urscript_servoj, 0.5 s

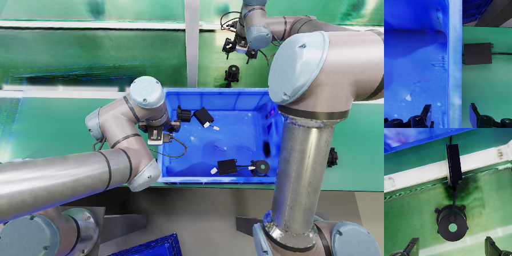R joints 93 -42 77 -124 -90 19, 725 -197 111, -1 0 -100, 26 97 0, 88. L joints 34 -83 133 -141 -88 -58, 343 111 168, 4 1 -100, -3 100 1, 55. Camera 74 -4 901, 37 1 -93, 2 -100 0
servoj([1.6231, -0.7416, 1.3425, -2.1603, -1.5637, 0.3287]) # right
rq_move(0) # right
servoj([0.5852, -1.4486, 2.3292, -2.4625, -1.5404, -1.0045]) # left
rq_move(95) # left

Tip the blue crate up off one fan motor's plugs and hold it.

servoj([0.5866, -1.4174, 2.3408, -2.5023, -1.5397, -1.0034]) # left
rq_move(97) # left
